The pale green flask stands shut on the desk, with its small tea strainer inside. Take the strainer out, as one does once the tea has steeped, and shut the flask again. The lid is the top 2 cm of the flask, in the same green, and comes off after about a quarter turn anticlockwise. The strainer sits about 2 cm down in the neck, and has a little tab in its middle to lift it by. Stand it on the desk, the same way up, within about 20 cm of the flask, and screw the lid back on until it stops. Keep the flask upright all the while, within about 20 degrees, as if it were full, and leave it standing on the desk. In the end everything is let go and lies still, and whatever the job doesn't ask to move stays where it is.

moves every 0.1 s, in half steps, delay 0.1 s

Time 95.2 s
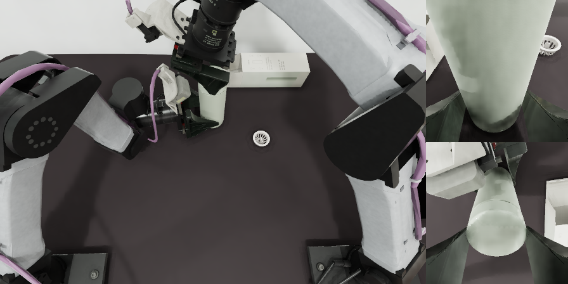C566 R501598326471596503511501599060 L503629327598503520520499402060

hold
hold
R500502500500516500490
R500502500500532500490
R502502500500544500490
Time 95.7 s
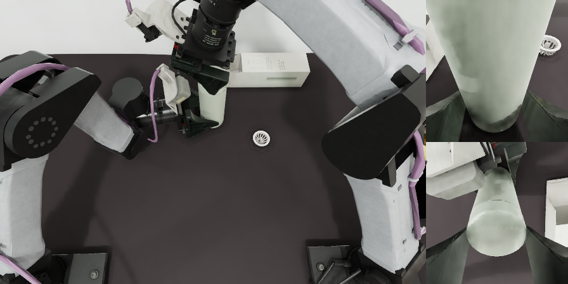C566 R500598326472596504516501599060 L503629328598503520520499402060

R502502498500552500490
R502502498500556500490
R502502498500558498490
R504502498500560498490
R504502498500560498490
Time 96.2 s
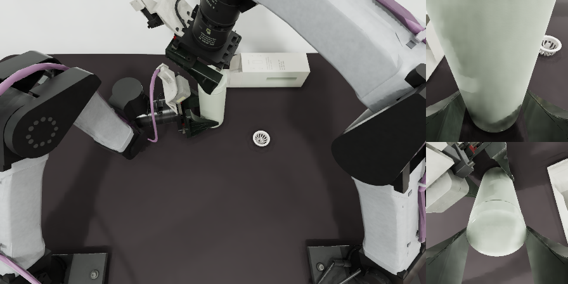C566 R500598327474596512542500591060 L503628328598503520520498402060

R504502496500560500490
R504502496500560500490
R504502496500560500490
R504502496500562498490
R504502496500562498490
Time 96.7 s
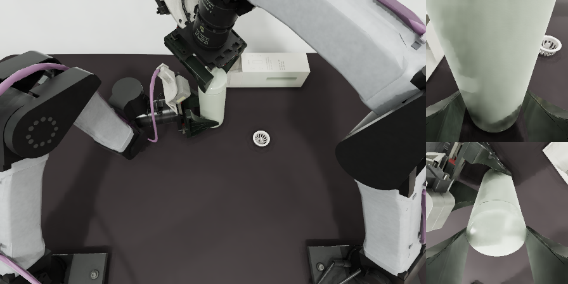C566 R500598327480596520572500569060 L503628328598503520520498402060

R504502498502562498490
R504502498502562500490
R504502498500562500490
R504502496500562500490
R502502498502562500490
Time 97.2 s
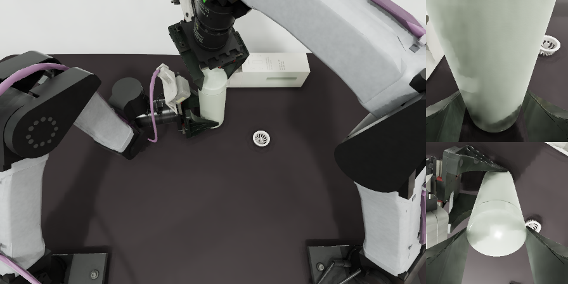C566 R500598326489596525591500541060 L503628327598502518519499402060

R502502502502562500490 L500500504
R502504504502562500490 L497502506
R499504506502564500490 L497502506
R499504506504564500490 L497502506
R499504506504566502490 L497502506
